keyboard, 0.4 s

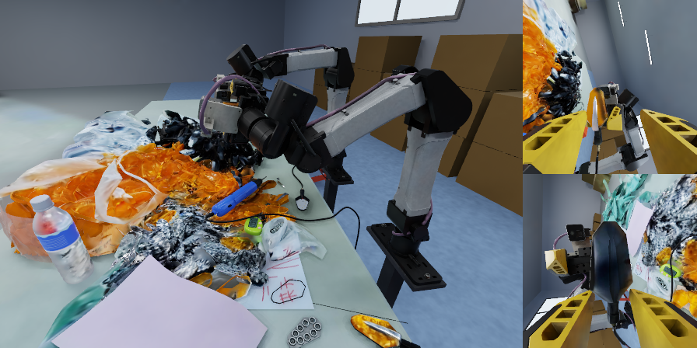R -41 167 641, -11 31 -95, -22 92 32, 44. L -67 131 555, -49 -16 85, 25 -97 -4, 70. Camera 503, 0 49 87, 100 1 0

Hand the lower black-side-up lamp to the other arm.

R> a1 r1 x11 L> d8 r4 w14 e3 j2
